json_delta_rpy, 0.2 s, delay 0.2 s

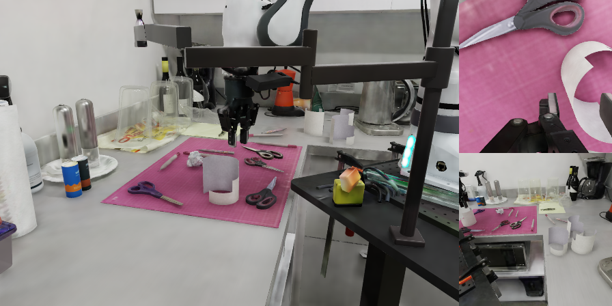R 264 378 148, 0 2 -100, -38 92 2, 40. Camera -506 759 413, 86 -40 -33, -42 -91 0

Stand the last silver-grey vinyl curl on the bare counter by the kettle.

{"arm": {"position": {"x": -0.2, "y": -0.3, "z": 0.0}, "grip": 0.46}}
